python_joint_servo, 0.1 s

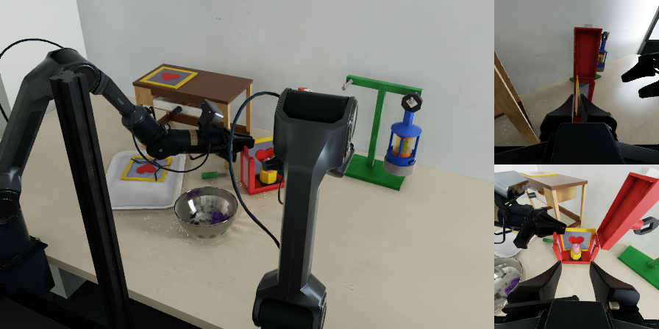R joints 10 101 -49 -77 -35 51, 407 -130 135, 58 62 -53, 73 -69 -1, 49. L joints -27 124 -61 21 -49 -12, 461 -5 120, 72 -66 -20, -68 -74 1, 10. Camera -442 -448 706, 75 37 -54, 44 -90 0
right.servo_j([0.174, 1.755, -0.858, -1.346, -0.617, 0.899])
right.gripper.move(0.049)
left.servo_j([-0.473, 2.157, -1.057, 0.367, -0.847, -0.212])
left.gripper.move(0.010)

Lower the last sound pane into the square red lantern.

right.gripper.move(0.050)
left.servo_j([-0.473, 2.096, -1.068, 0.395, -0.778, -0.247])
